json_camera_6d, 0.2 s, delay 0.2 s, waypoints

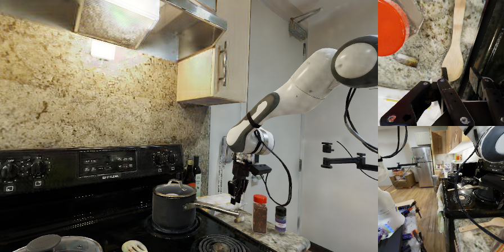R 200 321 824, -16 99 1, -68 -10 -72, 37. Camera 439, 4 -100 1
{"arm": {"position": [0.200, 0.321, 0.824], "rotation": [0.711, 0.128, -0.692, -0.684, -0.103, -0.722], "gripper": 0.037}}

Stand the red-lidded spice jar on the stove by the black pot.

{"arm": {"position": [0.283, 0.256, 0.838], "rotation": [0.695, 0.058, -0.717, -0.715, -0.052, -0.697], "gripper": 0.038}}
